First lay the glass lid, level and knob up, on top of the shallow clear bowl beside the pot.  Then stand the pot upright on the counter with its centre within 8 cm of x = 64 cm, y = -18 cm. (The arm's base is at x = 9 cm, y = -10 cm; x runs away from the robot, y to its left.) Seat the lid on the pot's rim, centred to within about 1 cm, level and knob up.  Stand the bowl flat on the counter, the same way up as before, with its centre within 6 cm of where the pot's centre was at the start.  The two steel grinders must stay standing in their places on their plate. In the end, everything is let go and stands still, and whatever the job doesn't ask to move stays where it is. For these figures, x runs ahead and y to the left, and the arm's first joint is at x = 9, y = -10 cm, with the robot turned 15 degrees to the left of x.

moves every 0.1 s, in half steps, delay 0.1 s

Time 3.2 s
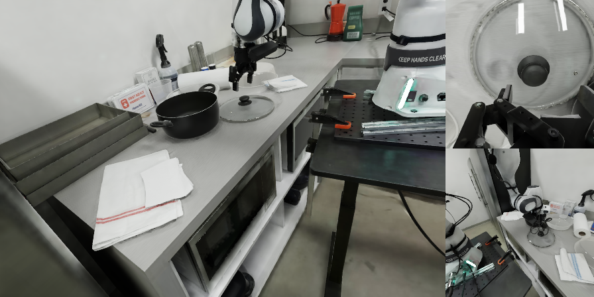C533 R507588484487598512433501425088e566436432

R488504514
R488500512
R488500512
R490500512
R490500512
R490502512
R490502510
R490502510
R490502510
R490502512
R490500512
R492502510
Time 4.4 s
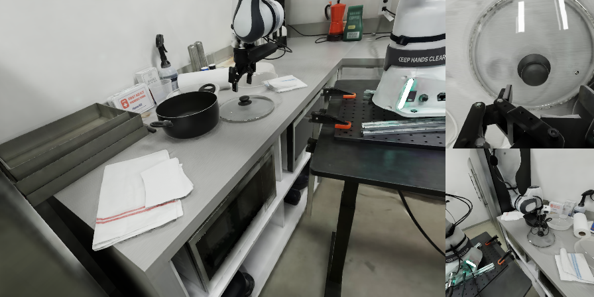C533 R506588485487598512434500425088e566437432

R494502508
R494502508
R494500508
R494500508
R494500506
R494500506
R494500506
R494500506
R494500506
R494500506
R496502504
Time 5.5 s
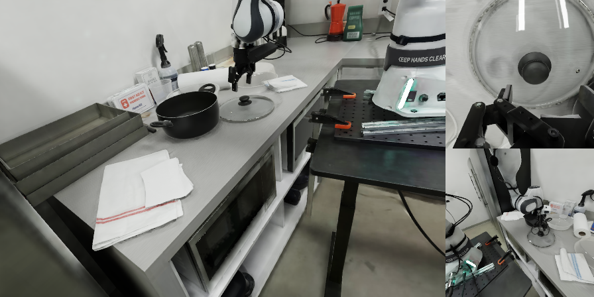C533 R506588486486598512434500425088e566437433

R498502504
hold
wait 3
R500508502500500500495
R502516504502500502495
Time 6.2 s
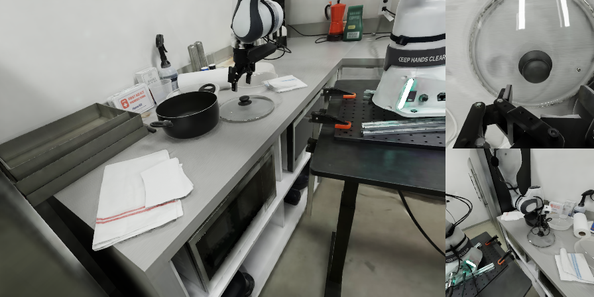C533 R506588486486598512434500425088e566437433

R506534508502500502488
R510550510502500502492
R508558508502500502494
R504560506
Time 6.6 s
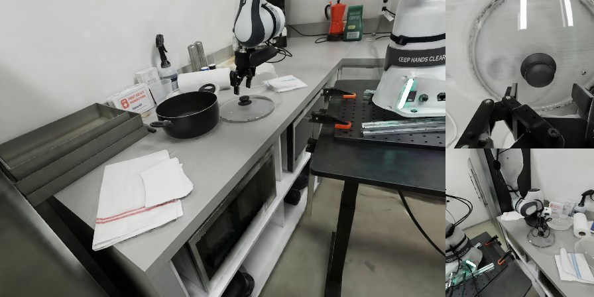C533 R507592487485598513434500425075e564440435

R498550504
R494538502
R494526502
R494518502
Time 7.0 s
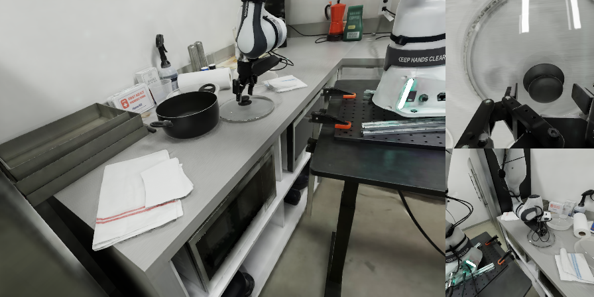C533 R507600487485598514434500425075e561445439

R496508502500500500460
R498502502500500500460
R498498502500500500460
R500496502500500500460
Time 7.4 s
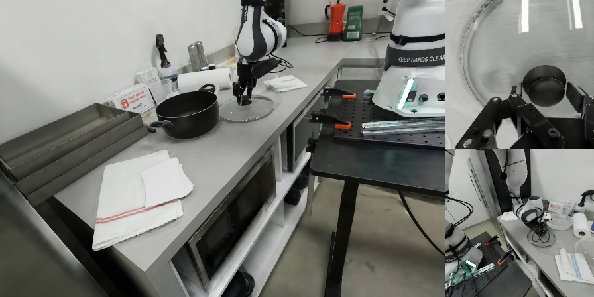C533 R507602487485598514434500425053e560447440

R500496500500500500460
R502496498498500500460
R502496498498500500460
R502496498500500500460
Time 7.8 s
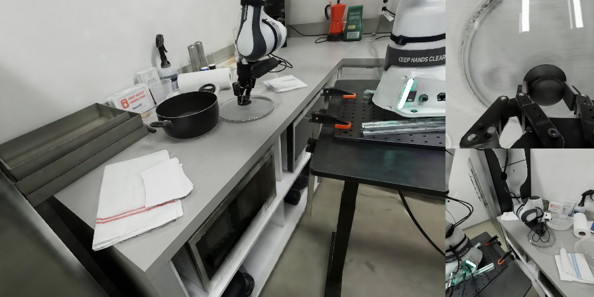C533 R507601488484598514434500425049e560447440

R502498496
R502498496
R502498496
R502498496
R502498496
R502498496
R502498496
R502498496
R502498496
R502498496
R502498496
R508488496
R512476496
R526458495
R538440495
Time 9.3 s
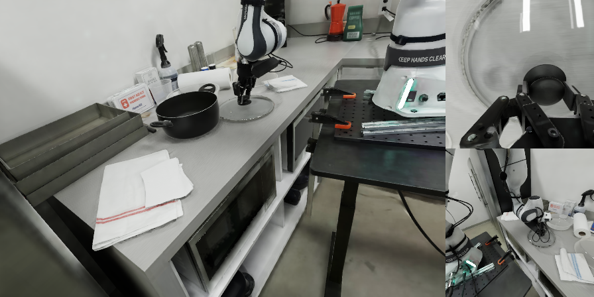C533 R507600488484598514434500425047e561445439

R544414497498500498460
R542390501498500500460
R530360505500498500460
R522342503
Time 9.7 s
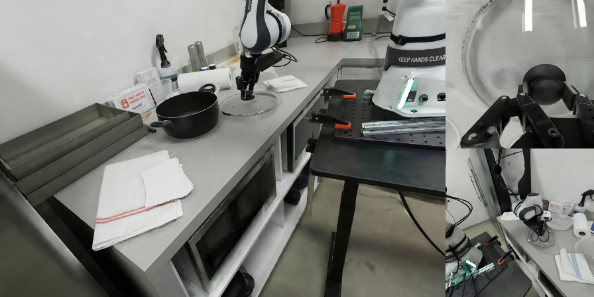C533 R511594487484598514434500425047e565440437

R514332498
R514330496
R494340514
R473354535504498498490
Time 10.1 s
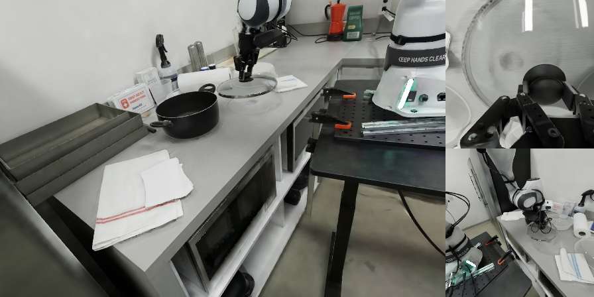C533 R511574488484598514434500425047e575429428

R440394570508500498490
R409432599510500498490
R388466622512502496490
R374490636512502496490
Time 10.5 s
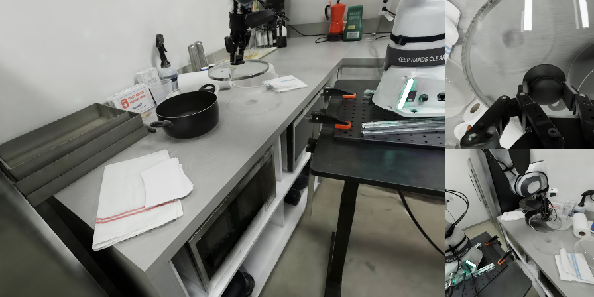C533 R501559496482597517435502424047e578427425

R369504646514502496490
R365508652514502496490
R367506652516504496490
R369502652516504496490
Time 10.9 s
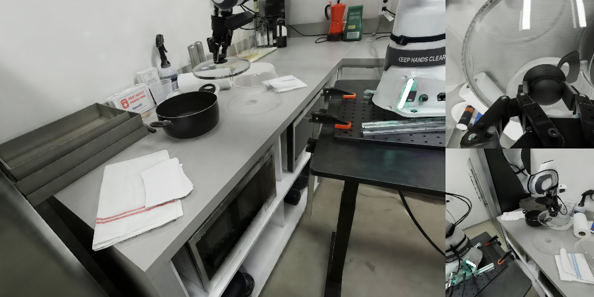C533 R484561513482596522435505424047e567436432

R380500642518504495490
R392500631518504495490
R412502617518504495490
R425502604518504493490
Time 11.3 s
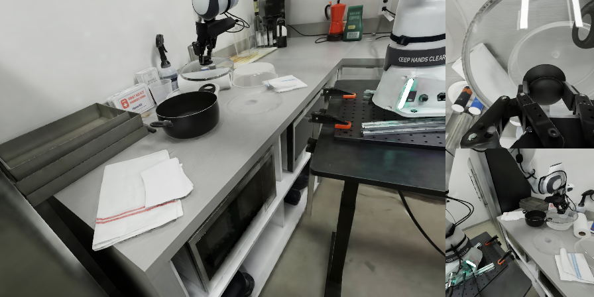C533 R468563527481594528435510424047e557449438

R439498594516504494490
R449494584516504496490
R458490575514504496490
R466486569514506496490
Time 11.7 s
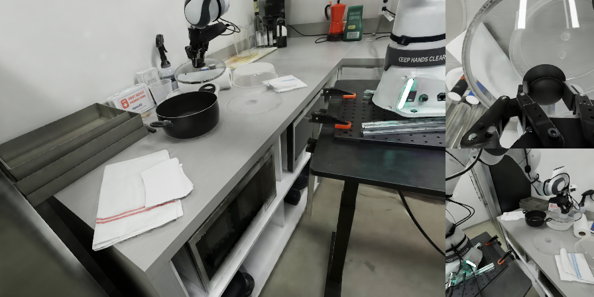C533 R460566535481593532436513425047e551459442

R474484561512506496490
R478482557512506496490
R482482551510504496490
R486480548510504496490
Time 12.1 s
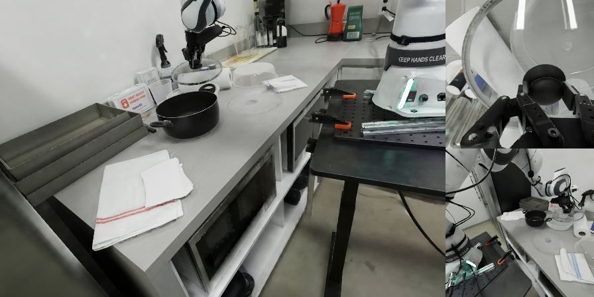C533 R457567538481592535435515425047e549465443

R491480542510506496490
R497478538508506496490
R501476536508506494490
R503474532506504494490
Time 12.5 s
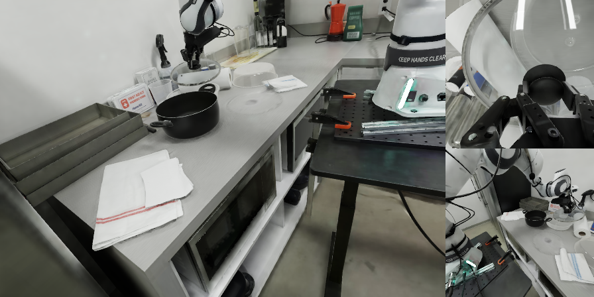C533 R455568540481592536435516425047e548467443

R503474532506504494490
R505474532506504496490
R505474532508504496490
R505476530508504496490
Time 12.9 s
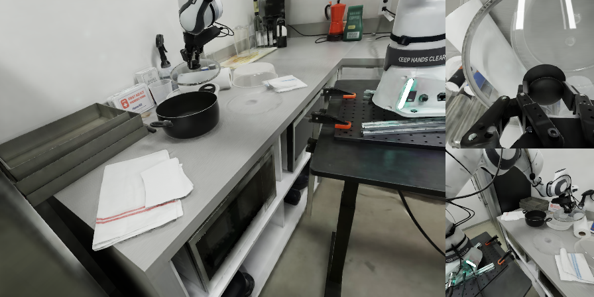C533 R455568540482592536435516425047e548468444

R505476530508504496490
R505476530506504496490
R505474530506506496490
R505474530506506496490
R505474530506506496490
R505474530506504496490
R505476530506504496490
R503478528506504496490
R503482522506504498490
R503484520504504498490
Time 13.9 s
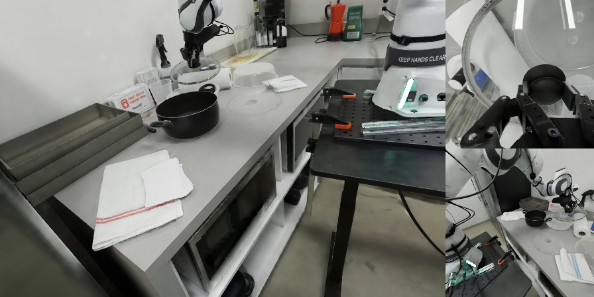C533 R455566542483591537435517426047e548468444

R503486520504504498490
R503486520504504498490
R503484520504502498490
R503484520504502498490
R503484520504502498490
R503484520504502498490
R503484520504502498490
R503486518
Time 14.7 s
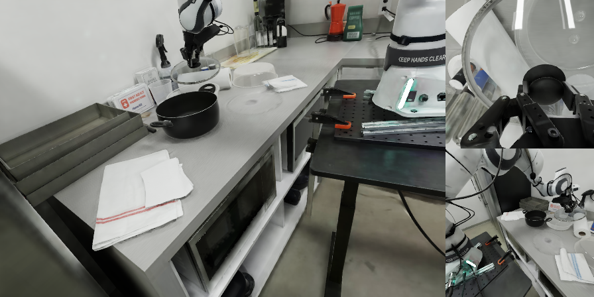C533 R455566542483591537435518426047e548468444

R502492514
R502496508
R502502504
hold
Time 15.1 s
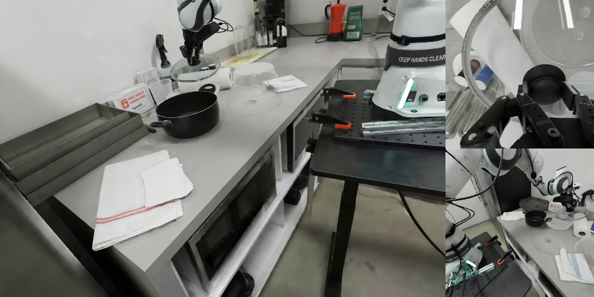C533 R455564544484591539434519427047e548468444

hold
hold
hold
hold
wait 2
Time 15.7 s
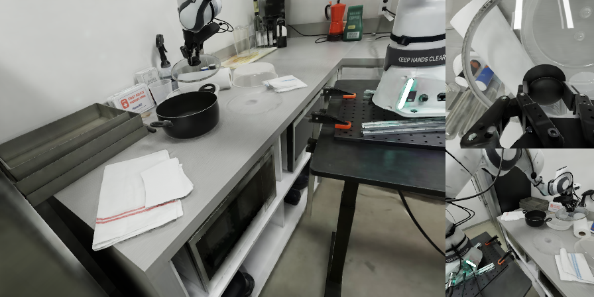C533 R456565544484591539434519427047e548469444

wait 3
R500510496500500498490
R500518496502500496490
R502530494502502494490
R502536494502502494490
R500538492504502492490
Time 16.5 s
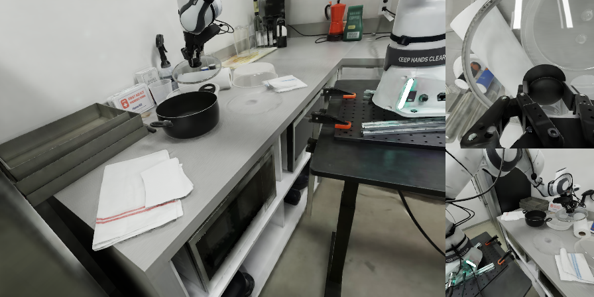C533 R456568544486591539434520427047e548470444

R500538494504500492490
R502536496506500490490
R502536498506502490490
R502534498506502490490
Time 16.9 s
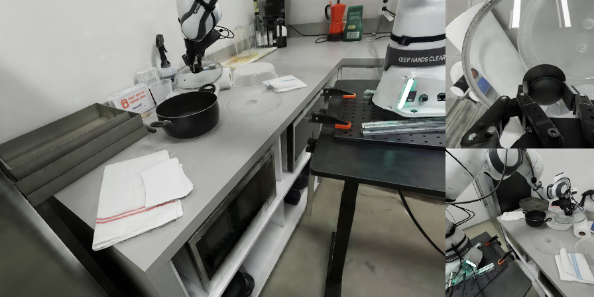C533 R457574543489591539435523428047e546473444

R500532496504502490490
R496526490502500492490
R492520484502500492490
R487514480502502492490
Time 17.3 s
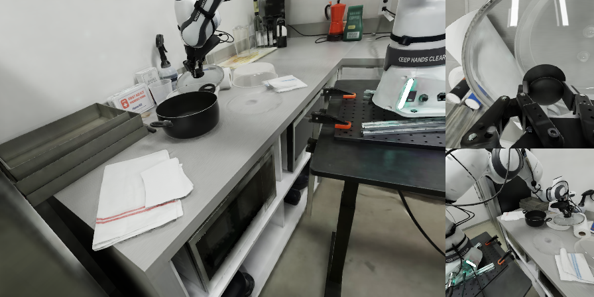C533 R457579541492592539435525428047e544477443

R487510476500502492490
R485508476500502494490
R485508476500500494490
R487508478498500496490
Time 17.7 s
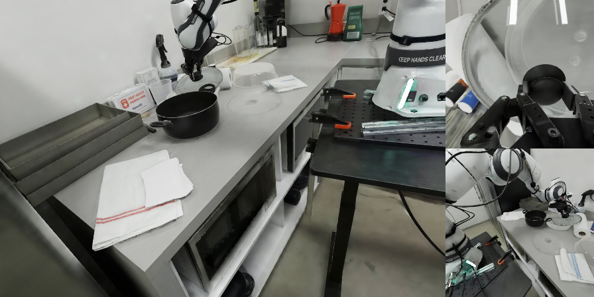C533 R455581538495592538436526428047e543479442

R489508478496500498490
R489508480492500500490
R487510480488502504490
R485510480484502506490
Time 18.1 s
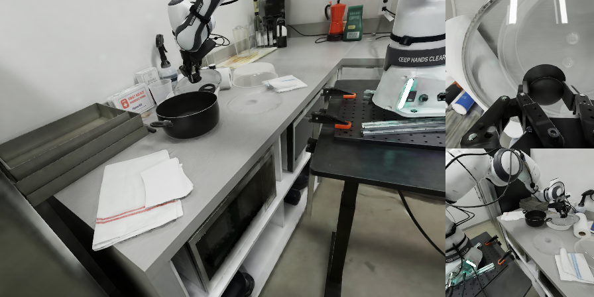C533 R453582535495593537436526428047e542480442

R485510480482500511490
R485510482482498511490
R485510480482496511490
R485512478480496511490
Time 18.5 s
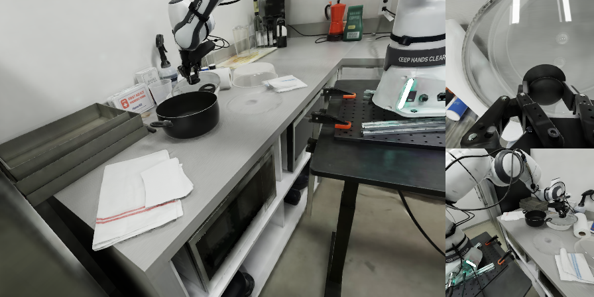C533 R452583533492595532434519428047e543480443

R485514476480496511490
R487518474480496511490
R487520474480494511490
R489518480484494508490
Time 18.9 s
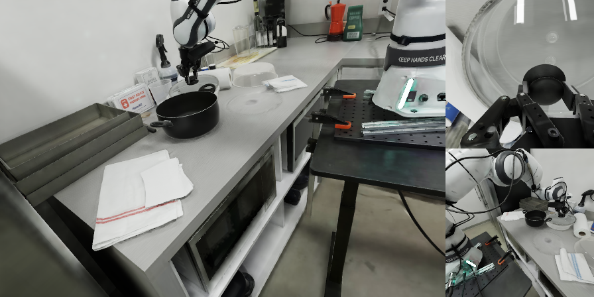C533 R450583531488596525433511427047e544481445

R494514486488494506490
R496510490492496504490
R496506490494496502490
R494506490494496502490
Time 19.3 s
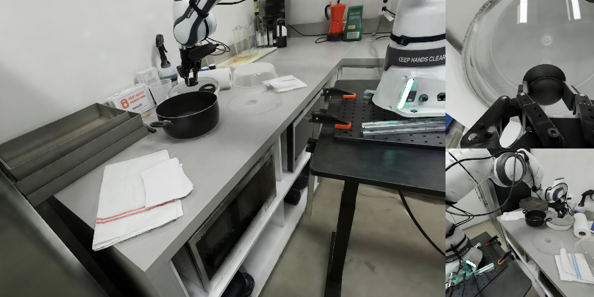C533 R449585530486597522433507426047e545481446

R494504490494496502490
R494504490494496502490
R494504490494496502490
R494504490494496502490
R494504490494496502490
R494504490494496502490
R494504490494496502490
R496504490494496502490
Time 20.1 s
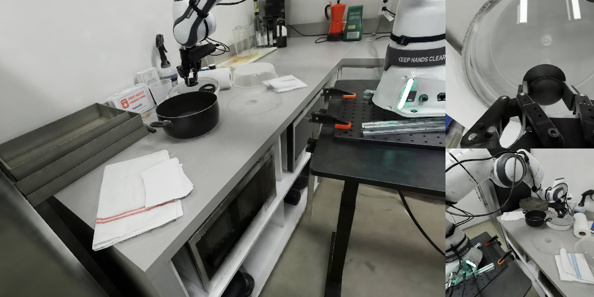C533 R449585530486597522433507426047e545482446

R494506486488496502490
R492508484482496503490
R490508486484494502490
R490506490488494502490
R490508492492494504490
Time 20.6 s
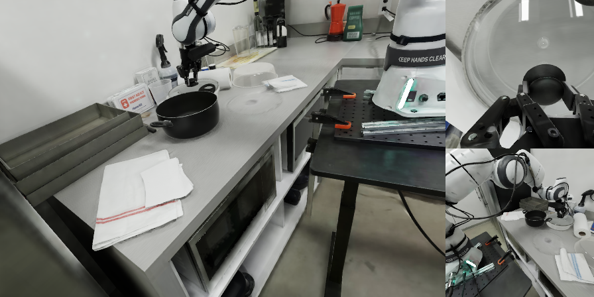C533 R449585529486598517432503426047e546483447

R490510488492494504490
R492510488494494504490
R492510488494494502490
R492508488494494502490
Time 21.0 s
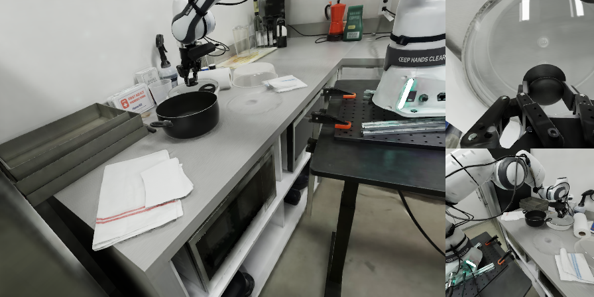C533 R449585529486598517432503426047e546484447

R492508488494494502490
R492508488494494502490
R494508486494494504490
R494508488494496502490
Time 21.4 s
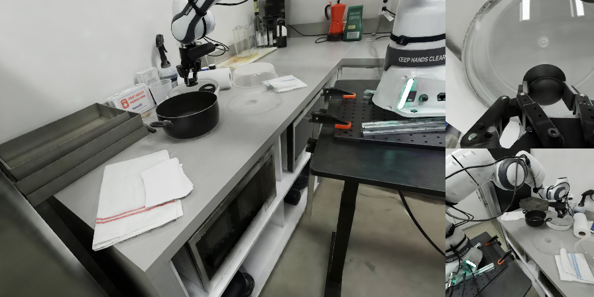C533 R449585529486598516433503426047e546484447

R494508488494496502490
R494508490496496502490
R496508490496496502490
R496508490496496502490
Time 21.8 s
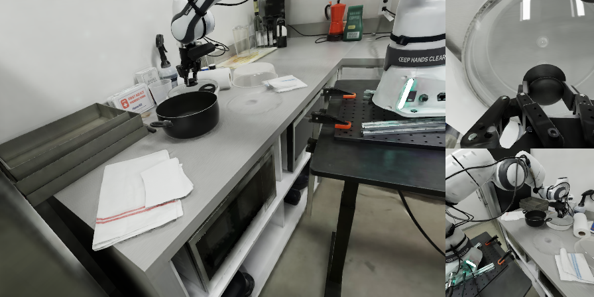C533 R449585529486598516433502426047e546485447

R496508490496496502490
R496508490496496502490
R496508490
R496508490
R496506490
R496506492
R498504494
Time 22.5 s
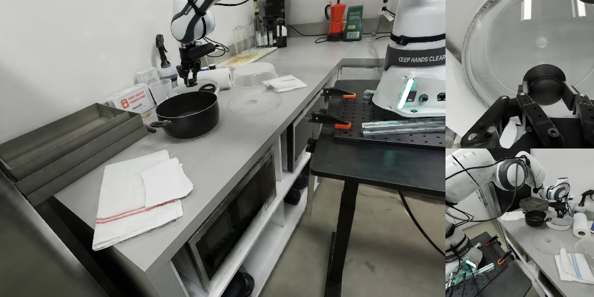C533 R448586529485598514434501425047e546485447

R498504496
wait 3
R498502498
R500504496
R500504496500502502524
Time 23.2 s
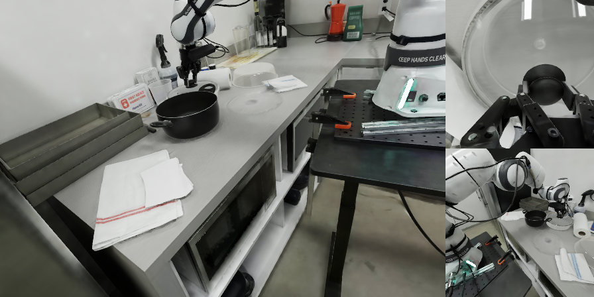C533 R448586528485598514435500424047e546485447

R500504496500502502524
R500504496500502502524
R500506498500500500517
R502508498500500500508
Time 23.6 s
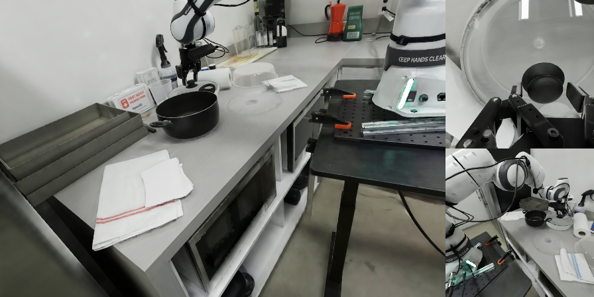C533 R448586528484598513434500425071e546485447

R502508498
R504508498
R504508498
R504508498
R504508500
R504508500
R504508498
R504496498
R506486498
R506462496
R510438494
R517410481500502498500
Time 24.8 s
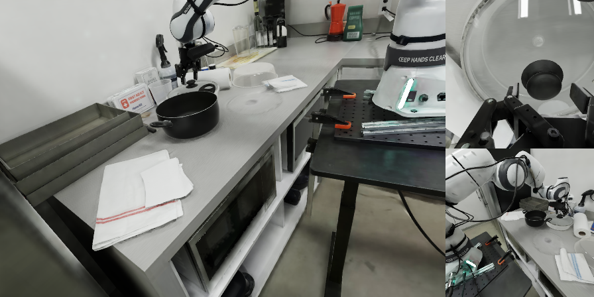C533 R447583529483598514434500425071e546482447

R531392467496506496500
R556402426492516492500
R579418391486526488500
R602452357484538487492
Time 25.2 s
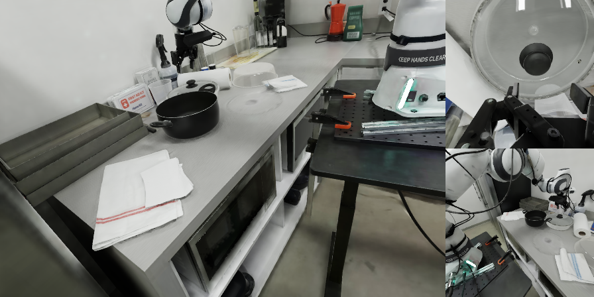C533 R447568525482597514432497427071e548471444

R619476338482546485492
R629492330484550485491
R633498332484552487500
R631498340486550486494
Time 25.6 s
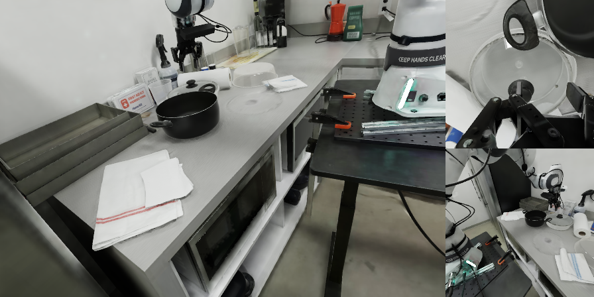C533 R456566507489599507420496440061e551455437

R627496348488550488500
R616500368490544490495
R604506383492540492500
R589520407494532494500
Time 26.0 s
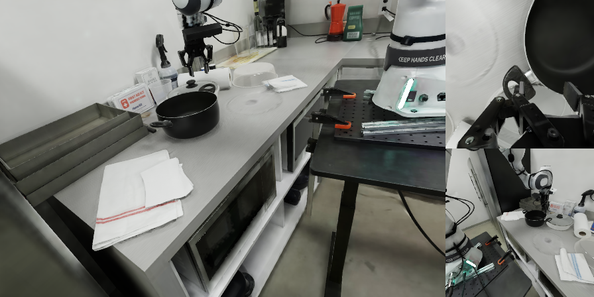C533 R469567484496600501408496460054e555442427

R576532428496526496500
R560540448498518498500
R549542464500514498500
R539538475502512498500
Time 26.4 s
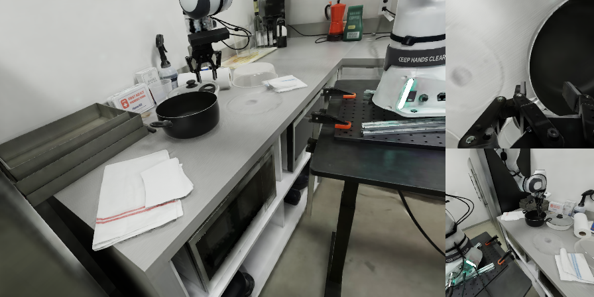C533 R475572477497600498406497467054e557439424

R529534481502510498500
R524532485502508498500
R520530487502508498500
R518528489502508498500
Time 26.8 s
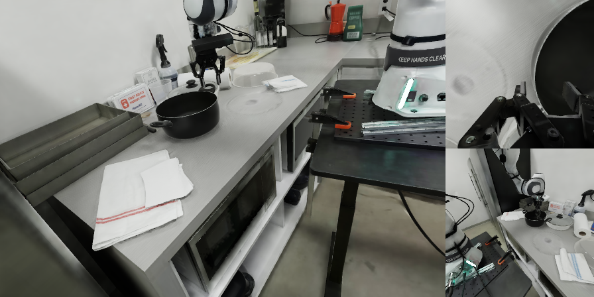C533 R478576475497600498405497469054e557439424

R518526489502506500500
R516520492504506500500
R516516492502506500500
R516512492502506498500
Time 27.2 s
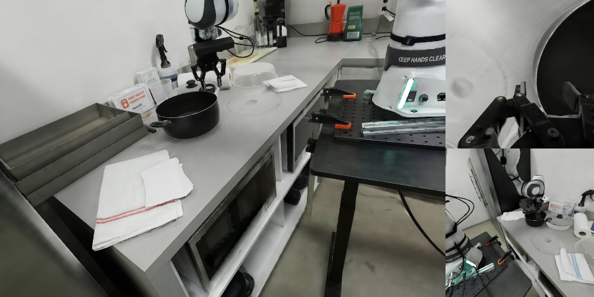C533 R478578474497600498405497469054e556440425

R516508492502506498500
R516508492502506498500
R516508492502506498500
R516508492502506498500
R516508492502506498500
R514506494
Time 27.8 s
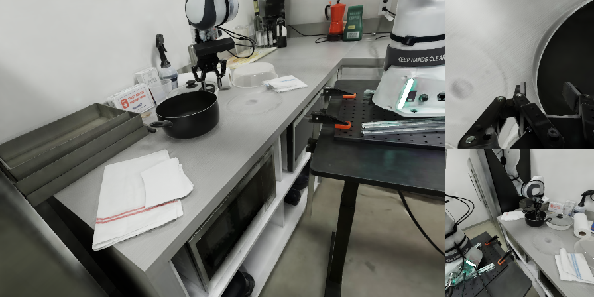C533 R478579474497600498405497470054e556440424

R512504498
R508500500
R506496502
R504496502
